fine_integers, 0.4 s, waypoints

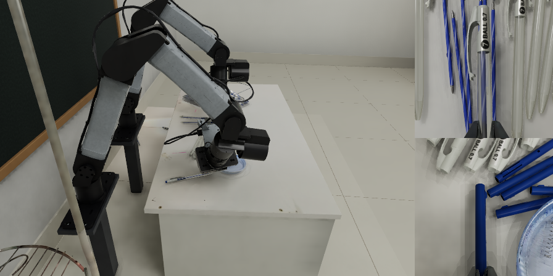R 298 -65 24, -18 59 -79, 95 32 2, 4. L 324 144 52, 1 -44 -90, -100 -7 2, 7. Camera 296 -754 519, -1 86 -50, 100 1 1
29848,-6488,2362,-14870,-20904,-5381,438,32360,14443,5182,20396,-18962,4490,712

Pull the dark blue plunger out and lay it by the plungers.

29258,-6009,1734,-14789,-20395,-5390,0,32900,14935,4650,20972,-19257,4015,0
